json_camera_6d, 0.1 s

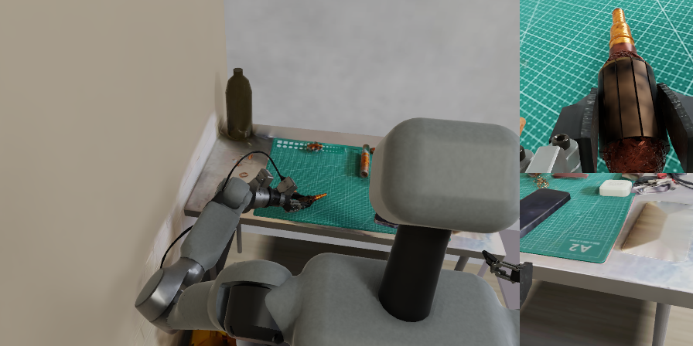R 609 196 1036, -9 -34 93, 100 -1 10, 100. L 148 94 1344, 74 13 66, 44 65 -62, 32. Camera 908, 0 -79 -61
{"right": {"position": [0.609, 0.196, 1.036], "rotation": [0.022, -0.939, -0.342, 0.995, -0.012, 0.096], "gripper": 0.100}, "left": {"position": [0.148, 0.094, 1.344], "rotation": [0.511, -0.752, -0.417, 0.444, 0.646, -0.621], "gripper": 0.032}}

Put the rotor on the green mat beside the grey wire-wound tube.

{"right": {"position": [0.609, 0.196, 1.036], "rotation": [0.022, -0.939, -0.342, 0.995, -0.012, 0.096], "gripper": 0.100}, "left": {"position": [0.155, 0.059, 1.325], "rotation": [0.508, -0.747, -0.428, 0.440, 0.653, -0.616], "gripper": 0.000}}
